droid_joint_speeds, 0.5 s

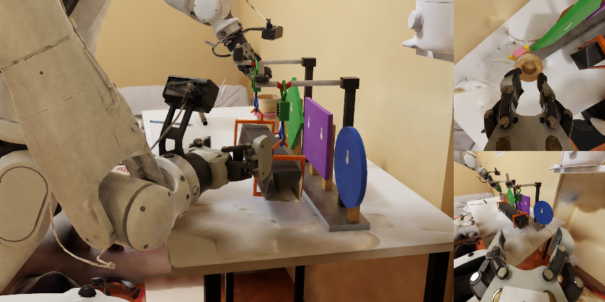R joints 19 -6 -77 -89 -43 -16 -77, 313 -346 215, 63 77 7, 77 -63 2, 100. L joints 2 -11 16 -97 11 -10 -27, 463 385 182, 52 -28 -81, -50 -87 -2, 30. Camera 215 -1115 445, 10 95 -29, 99 -10 0

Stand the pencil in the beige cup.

[0.00, 0.00, 0.00, 0.00, 0.00, 0.00, 0.00, 0.17, -0.14, 0.06, 0.58, 0.54, 0.06, -0.43, -0.16, 0.76]
